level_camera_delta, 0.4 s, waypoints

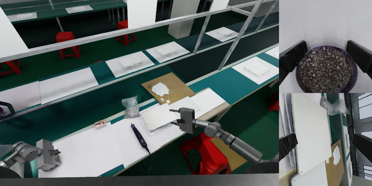R 262 862 526, -70 49 52, -16 -82 55, 96. L -533 993 269, 21 97 10, 46 -1 -89, 71. Base. Camera 1017, 2 75 66, 100 -2 0

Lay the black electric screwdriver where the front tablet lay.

R500500500500500500500 L506485503500500500502 B500500500
